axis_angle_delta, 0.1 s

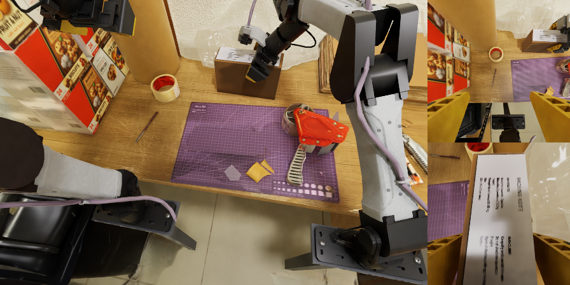R 481 22 105, 3 60 -80, 100 -8 -2, 94. L 273 303 350, 47 0 -88, -2 -100 -1, 94. Camera -88 -7 581, 49 17 -85, 18 -98 -9

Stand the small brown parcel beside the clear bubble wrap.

right position: -0.3 -1.1 1.0; rotation: -0.80 0.11 -0.59 1.7; gripper: 9.4
left position: -0.3 -1.2 -0.7; rotation: 0.09 -0.91 -0.39 0.5
